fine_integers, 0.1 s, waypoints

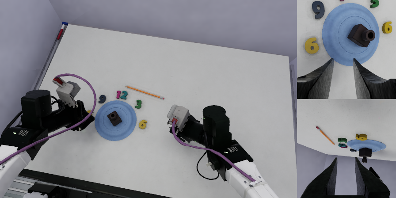R 323 -58 113, 34 77 -54, -94 31 -15, 32. L 292 250 111, 63 -39 -67, -21 -92 34, 31. Camera 145 1 779, 36 7 -93, 19 -98 0
32314,-5758,11291,-13594,17297,5606,3190,29242,24966,11090,25505,-1076,9968,3116

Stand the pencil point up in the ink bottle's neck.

29138,-8666,12050,-13196,17524,4783,3170,30954,22765,11390,24507,-3305,10201,2989
